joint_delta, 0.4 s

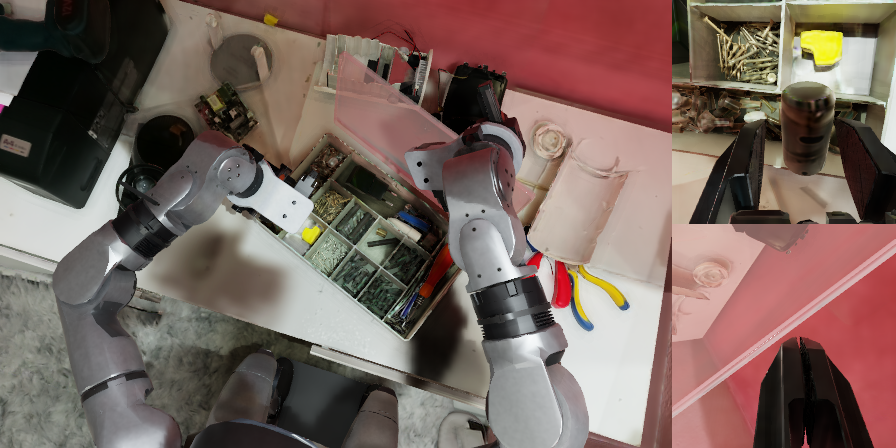R joints -129 -44 109 31 5 9 55, 458 -118 213, 75 -14 -64, 57 62 54, 0. L joints -80 58 -57 13 -10 13 -80, 331 110 48, 8 -36 -93, -93 30 -20, 38. Camera 156 -17 760, 23 7 -97, 30 -96 0

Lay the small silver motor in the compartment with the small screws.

L485504500498493509482462
